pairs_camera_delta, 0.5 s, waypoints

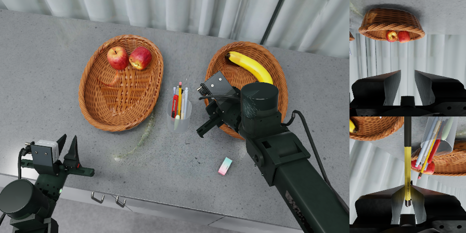R 89 -49 645, -40 -44 80, -78 62 -5, 9. L -258 57 652, 14 -80 59, -99 -12 6, 24. Camera 775, 1 -43 -90

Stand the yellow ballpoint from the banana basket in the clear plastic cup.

R: position x=-31 y=-18 z=-32 rotation rx=+9.8 ry=-8.3 rz=+22.0 grip=-9 | L: position x=+0 y=+0 z=+0 rotation rx=-0.1 ry=+0.0 rz=+0.0 grip=+1
